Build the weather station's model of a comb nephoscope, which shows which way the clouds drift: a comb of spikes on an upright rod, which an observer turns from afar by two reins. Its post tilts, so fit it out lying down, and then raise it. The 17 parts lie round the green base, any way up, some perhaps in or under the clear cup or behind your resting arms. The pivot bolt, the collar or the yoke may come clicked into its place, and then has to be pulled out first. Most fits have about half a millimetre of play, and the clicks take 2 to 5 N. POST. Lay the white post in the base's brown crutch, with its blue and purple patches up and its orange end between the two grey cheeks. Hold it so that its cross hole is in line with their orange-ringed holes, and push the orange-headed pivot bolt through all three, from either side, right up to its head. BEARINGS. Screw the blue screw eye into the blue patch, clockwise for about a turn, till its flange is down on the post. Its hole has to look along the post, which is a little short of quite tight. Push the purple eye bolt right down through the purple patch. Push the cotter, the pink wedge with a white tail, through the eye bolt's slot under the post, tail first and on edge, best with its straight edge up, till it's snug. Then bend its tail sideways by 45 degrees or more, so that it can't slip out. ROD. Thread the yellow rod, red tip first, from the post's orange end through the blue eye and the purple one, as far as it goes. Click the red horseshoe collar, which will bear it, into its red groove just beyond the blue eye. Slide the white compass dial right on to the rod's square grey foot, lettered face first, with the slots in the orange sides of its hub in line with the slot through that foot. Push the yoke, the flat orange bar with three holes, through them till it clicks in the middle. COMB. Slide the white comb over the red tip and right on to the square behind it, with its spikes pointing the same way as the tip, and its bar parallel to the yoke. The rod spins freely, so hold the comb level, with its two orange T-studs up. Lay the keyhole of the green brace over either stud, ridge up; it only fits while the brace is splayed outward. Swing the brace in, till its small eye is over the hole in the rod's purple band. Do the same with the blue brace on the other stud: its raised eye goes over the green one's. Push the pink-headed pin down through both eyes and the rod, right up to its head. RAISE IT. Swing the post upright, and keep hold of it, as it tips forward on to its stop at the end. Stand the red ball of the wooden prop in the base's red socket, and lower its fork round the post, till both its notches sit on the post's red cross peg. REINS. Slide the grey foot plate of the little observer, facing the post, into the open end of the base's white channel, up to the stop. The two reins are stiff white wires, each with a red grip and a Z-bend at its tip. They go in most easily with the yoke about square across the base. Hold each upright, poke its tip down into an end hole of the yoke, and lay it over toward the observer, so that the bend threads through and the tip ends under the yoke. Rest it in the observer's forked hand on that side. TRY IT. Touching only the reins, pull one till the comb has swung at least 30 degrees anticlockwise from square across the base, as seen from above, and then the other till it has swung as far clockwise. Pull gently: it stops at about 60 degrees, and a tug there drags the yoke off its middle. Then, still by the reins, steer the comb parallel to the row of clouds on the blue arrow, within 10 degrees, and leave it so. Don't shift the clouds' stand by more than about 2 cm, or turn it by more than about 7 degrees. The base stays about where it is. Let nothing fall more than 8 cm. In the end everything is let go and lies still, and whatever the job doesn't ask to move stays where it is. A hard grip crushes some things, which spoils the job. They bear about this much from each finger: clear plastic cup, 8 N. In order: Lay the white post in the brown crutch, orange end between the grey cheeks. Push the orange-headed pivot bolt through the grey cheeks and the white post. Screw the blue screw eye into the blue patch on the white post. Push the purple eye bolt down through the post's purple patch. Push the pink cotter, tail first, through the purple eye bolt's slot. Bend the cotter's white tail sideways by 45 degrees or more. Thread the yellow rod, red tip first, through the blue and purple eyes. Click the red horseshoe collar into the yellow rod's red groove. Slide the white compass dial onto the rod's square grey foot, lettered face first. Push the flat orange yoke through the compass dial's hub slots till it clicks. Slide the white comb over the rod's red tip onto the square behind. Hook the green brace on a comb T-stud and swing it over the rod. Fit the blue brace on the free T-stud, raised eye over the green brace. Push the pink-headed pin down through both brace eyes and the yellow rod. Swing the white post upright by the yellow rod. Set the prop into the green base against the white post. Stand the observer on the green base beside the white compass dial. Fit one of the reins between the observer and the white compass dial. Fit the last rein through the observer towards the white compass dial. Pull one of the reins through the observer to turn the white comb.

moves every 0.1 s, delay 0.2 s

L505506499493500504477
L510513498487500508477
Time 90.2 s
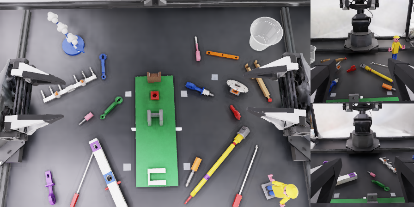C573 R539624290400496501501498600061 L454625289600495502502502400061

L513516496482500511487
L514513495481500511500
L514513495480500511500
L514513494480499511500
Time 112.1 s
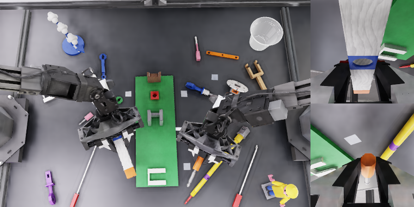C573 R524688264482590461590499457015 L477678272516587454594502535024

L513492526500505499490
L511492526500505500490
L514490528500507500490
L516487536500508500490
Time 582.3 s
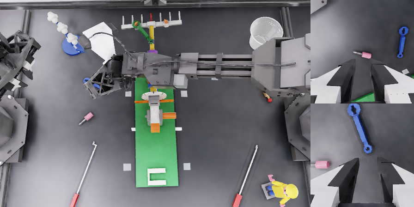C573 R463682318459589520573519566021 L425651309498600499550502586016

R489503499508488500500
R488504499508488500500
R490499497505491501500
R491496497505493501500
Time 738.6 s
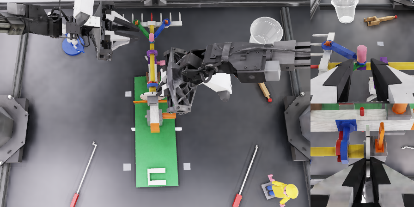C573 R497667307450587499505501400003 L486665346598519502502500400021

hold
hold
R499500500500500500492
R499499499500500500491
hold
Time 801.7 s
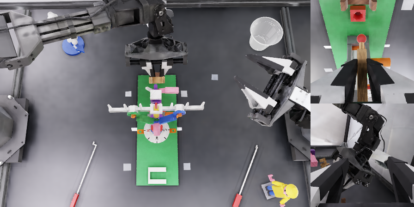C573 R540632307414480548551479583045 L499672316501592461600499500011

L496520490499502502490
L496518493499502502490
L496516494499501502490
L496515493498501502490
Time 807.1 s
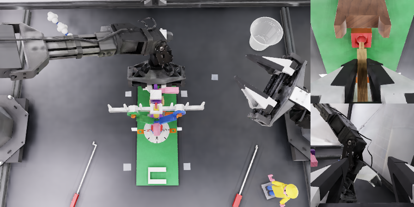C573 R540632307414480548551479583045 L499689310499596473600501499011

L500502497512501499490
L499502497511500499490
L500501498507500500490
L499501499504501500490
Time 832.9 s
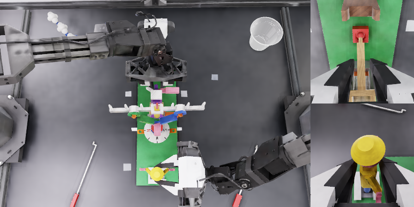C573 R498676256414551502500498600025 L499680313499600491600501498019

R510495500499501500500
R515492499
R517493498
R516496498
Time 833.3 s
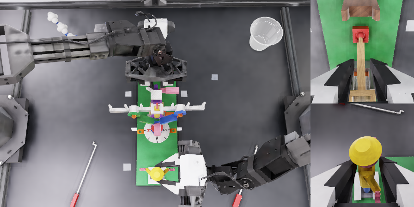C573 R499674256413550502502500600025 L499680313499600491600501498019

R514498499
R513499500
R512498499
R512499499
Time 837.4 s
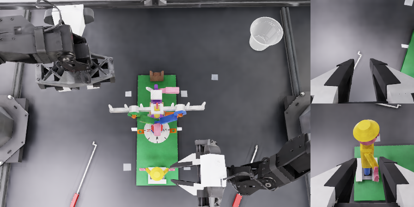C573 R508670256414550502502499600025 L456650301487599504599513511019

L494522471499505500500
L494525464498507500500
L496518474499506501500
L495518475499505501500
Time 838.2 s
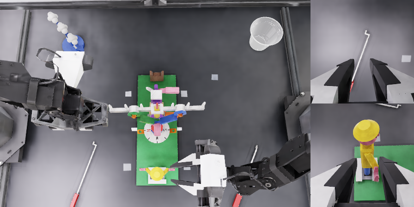C573 R508670256414550502502499600026 L452661282491600502600509497019

L493522471499505501500
L492526464499507500500
L494520474499505501500
L492522474499505502500
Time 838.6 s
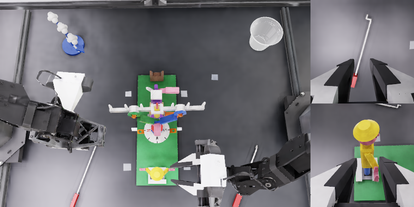C573 R508670256414550502502499600026 L450667273494600501599506490019

L491525471499505502500
L489528464499507501500
L491522475500506502500
L491522475500505502500
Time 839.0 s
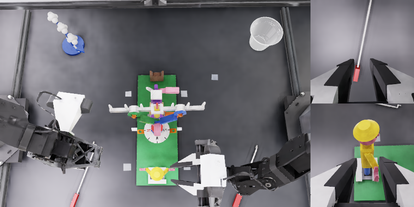C573 R508670256414550502502499600026 L448672263496600499599504484019

L491524474500505502500
L490526470500506502500
L490523474500506502500
L491520480501504502500
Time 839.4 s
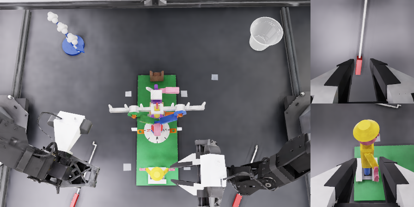C573 R508670256414550502502499600026 L446678254498600498597502477019

L493518484501503502500
L493517486501503502500
L494515489501503502500
L494514491501502502500
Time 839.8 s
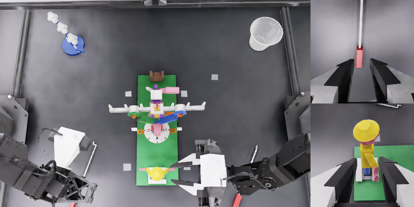C573 R508670256414550502502499600026 L444682247499600497596501473019

L494513492501502502500
L494513492501501503500
L493513493501502503500
L494512493502502503500
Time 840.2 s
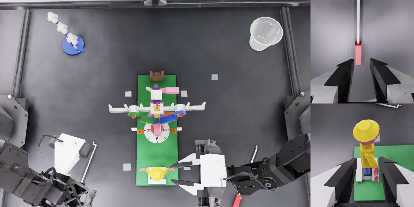C573 R508670256414550502502499600026 L444684244499600497595500470019

L495510495
L495509497
L497508499
L497507499
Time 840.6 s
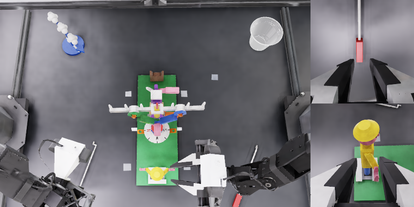C573 R508670256414550502502499600026 L443685242499600497595500469019

L497507499
L497507499
L498505499
L499503499
hold
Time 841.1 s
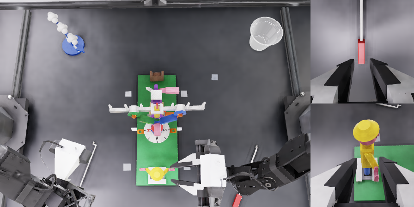C573 R508670256414550502502499600026 L442687242497600498595502469019

hold
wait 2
L501510499499500499500
L502520499
L500525499
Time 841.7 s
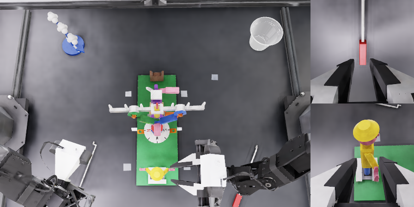C573 R508670256414550502502499600026 L442688242497600498595502468019

L497525501
L496520501
L496516502
L495512502
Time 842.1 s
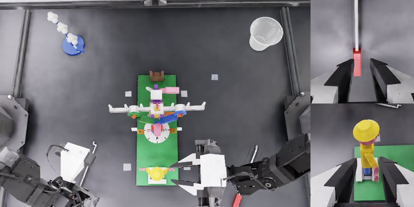C573 R508670256414550502502499600026 L444695241499600497595500469019

L495511502
L495511503
L494511503
L495510503
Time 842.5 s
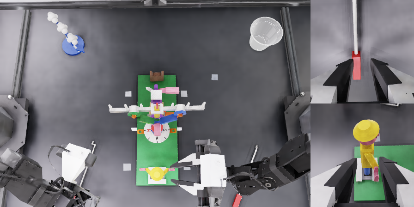C573 R508670256414550502502499600026 L444696240499600497595500469021

L495510503
L494510504501500501479
L494510503501501501479
L494509504501501501491
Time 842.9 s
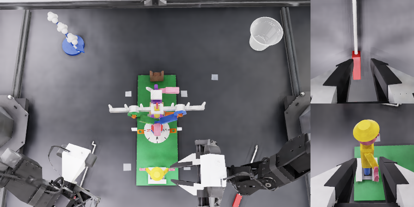C573 R508670256414550502502499600026 L444696240499600497595499469015

L494509505
L494508505
L494508506
L494502506
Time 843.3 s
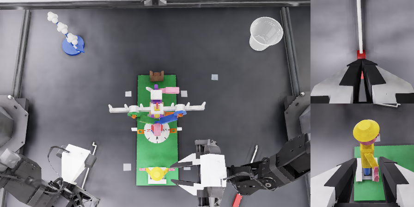C573 R508670256414550502502499600026 L444696240500600496595498469000

L494495506
L494487505
L494480505
L497476503
L500476501
L501483500
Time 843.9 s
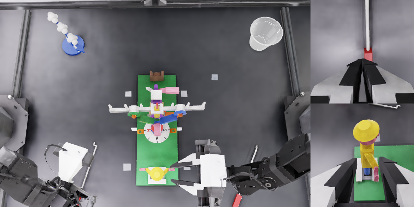C573 R508670256414550502502499600026 L442692241498600498595502468000

L501491500
L501495500
L501496500
L501496500
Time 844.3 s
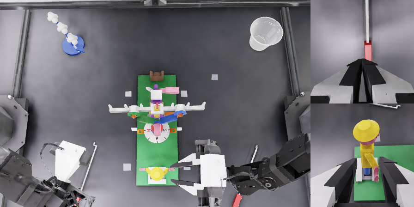C573 R508670256414550502502499600026 L442688241497600498595502468000

L501496500
L501497500
L501498500
hold
hold
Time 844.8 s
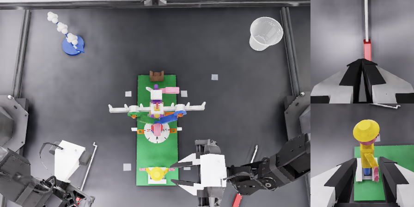C573 R508670256414550502502499600026 L442688241498600498595501468000

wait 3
L500500501500499500524
L500500500500499500524
L500500500500500500516
hold
hold
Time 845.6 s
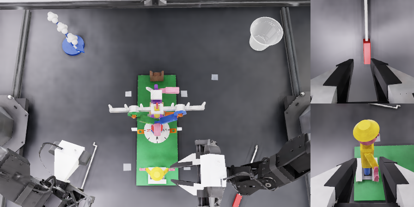C573 R508670256414550502502499600026 L442687241498600498595501469022

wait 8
L499500495507499498500
L498499490514499497500
L496502485520501497500
L496504484522501497500
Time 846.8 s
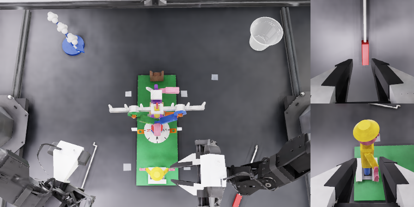C573 R508670256414550502502499600026 L443687241500600502596501471023

L497504491515501498500
L498504492513501497500
L499504493514500497500
L498504492514500497500
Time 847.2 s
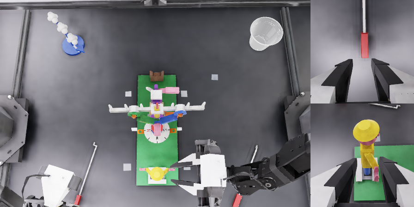C573 R508670256414550502502499600026 L442687236504597523596503471023

L497503493509501498500
L498503495509501498500
L498502494510500498500
L498502493512500498500
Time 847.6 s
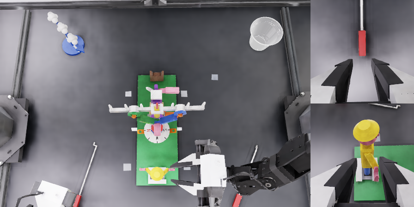C573 R508670256414550502502499600026 L442688233508593535596503472023

L497503492512500498500
L498502496508500499500
L498502499505500500500
L498502501
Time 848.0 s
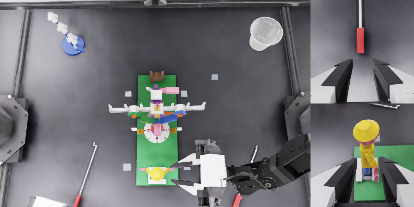C573 R508670256414550502502499600026 L442688231510588546596503473023

L499502501
L498502500
L498502500
hold
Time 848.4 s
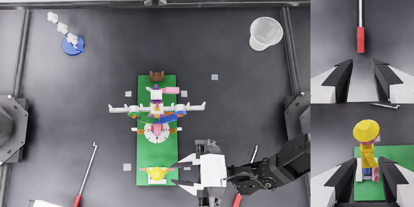C573 R508670256414550502502499600026 L442688231510587548596504473023

hold
hold
hold
hold
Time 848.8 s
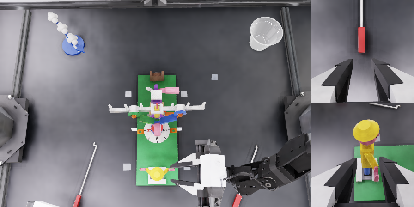C573 R508670256414550502502499600026 L441689231510587548596504473023

L501509505
L503519509500500499500
L503524513
L503524515
L503519514
L502515513
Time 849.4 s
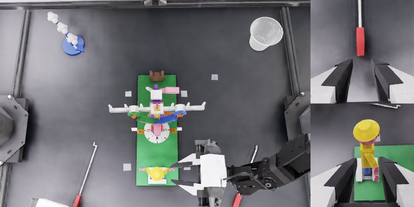C573 R508670256414550502502499600026 L442694232511587548596503472023

L501511511
L501508509
L500506508
L500504507
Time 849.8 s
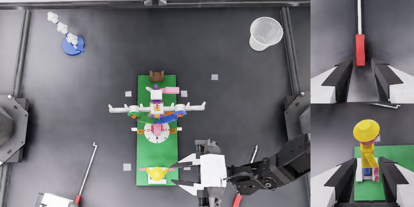C573 R508670256414550502502499600026 L443698234512587548596503472023

L500503507
L500503506
L500502506500499501477
L500502506500499501477
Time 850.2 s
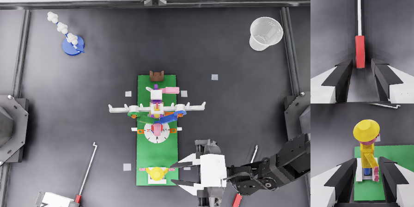C573 R508670256414550502502499600026 L443699234512587548596503472023

L500501505500500501490
L500501504500500500492
L500500504500499500492
L500500502500499501492
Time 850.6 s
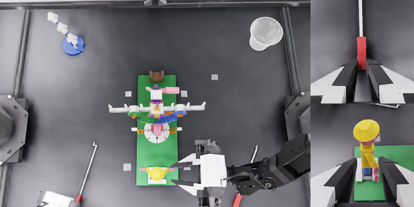C573 R508670256414550502502499600026 L443699235511587548596503472009

L500493501
L500487501
L500479500
L500472497
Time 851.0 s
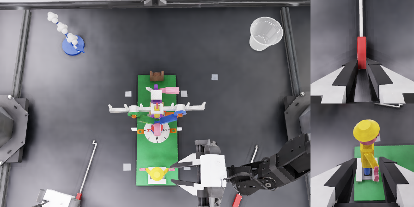C573 R508670256414550502502499600026 L443699236510587548596504473009

L501472495
L501473494
L502481494
L502488494
